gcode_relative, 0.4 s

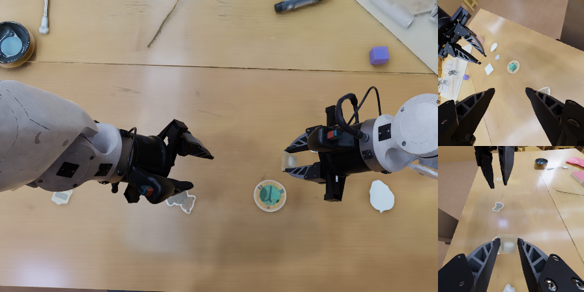R 289 -122 137, 0 64 -77, 100 -8 -6, 31. L 275 41 148, -2 -64 -77, -68 57 -46, 59. Camera 149 0 858, 23 0 -97, 0 -100 0

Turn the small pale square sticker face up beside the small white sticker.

T1 G91 G1 X-2.7 Y-11.7 Z-19.9 A-13.8 B-1.0 C1.7 S20.0
T2 G91 G1 X-7.6 Y9.4 Z-18.2 A14.0 B3.5 C7.2 S59.8
